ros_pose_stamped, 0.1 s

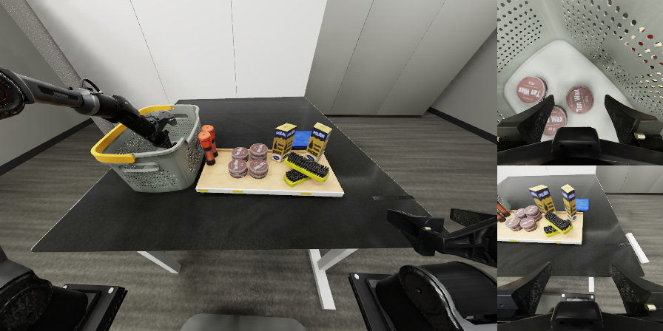R 90 -338 202, 78 -2 -63, -2 -100 1, 106. L 477 264 76, 31 -32 -90, -69 -72 2, 93. Camera -22 -24 439, 73 -2 -68, -4 -100 -1
right_pose: {position: {x: 0.0898, y: -0.3376, z: 0.2016}, orientation: {x: 0.902, y: -0.009, z: 0.431, w: 0.009}}
right_gripper: {position: 0.1059}
left_pose: {position: {x: 0.4768, y: 0.2644, z: 0.0759}, orientation: {x: 0.904, y: -0.361, z: 0.209, w: 0.092}}
left_gripper: {position: 0.0926}

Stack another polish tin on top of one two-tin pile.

right_pose: {position: {x: 0.0898, y: -0.3378, z: 0.2017}, orientation: {x: 0.902, y: -0.008, z: 0.431, w: 0.009}}
left_pose: {position: {x: 0.4769, y: 0.2624, z: 0.0583}, orientation: {x: 0.904, y: -0.361, z: 0.209, w: 0.096}}
left_gripper: {position: 0.0940}
